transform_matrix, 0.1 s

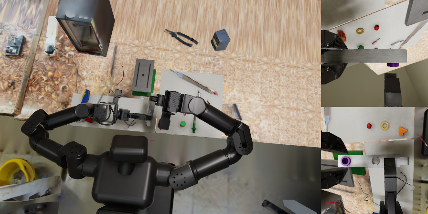R 375 -74 205, 32 37 -87, -5 93 37, 31. L 290 -43 128, 8 -93 -36, -31 -37 88, 26. Camera -20 -146 1445, 28 3 -96, 13 -99 0
right matrix: -0.947 -0.052 0.318 0.375 0.073 0.926 0.369 -0.074 -0.313 0.373 -0.873 0.205; gripper: 0.031
left matrix: 0.946 -0.315 0.082 0.290 -0.041 -0.365 -0.930 -0.043 0.323 0.876 -0.358 0.128; gripper: 0.026

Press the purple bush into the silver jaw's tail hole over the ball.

right matrix: -0.946 -0.045 0.320 0.371 0.080 0.927 0.366 -0.081 -0.314 0.372 -0.874 0.218; gripper: 0.032
left matrix: 0.945 -0.315 0.083 0.290 -0.040 -0.366 -0.930 -0.043 0.323 0.876 -0.358 0.128; gripper: 0.000
